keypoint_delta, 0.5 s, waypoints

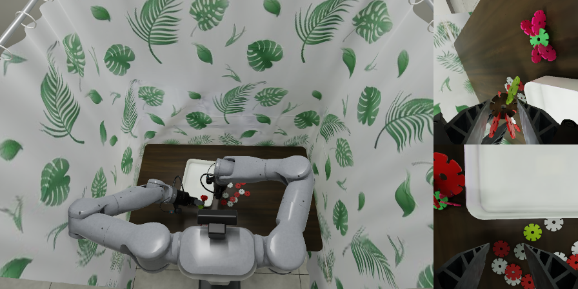R -10 1229 458, -14 99 -5, 17 7 98, 37. L -91 1204 400, 81 58 -2, -54 76 35, 31. Camera 1320, -1 85 52, 100 1 0

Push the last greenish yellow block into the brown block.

R492529526536506516519498508 L500500499503496498496506503
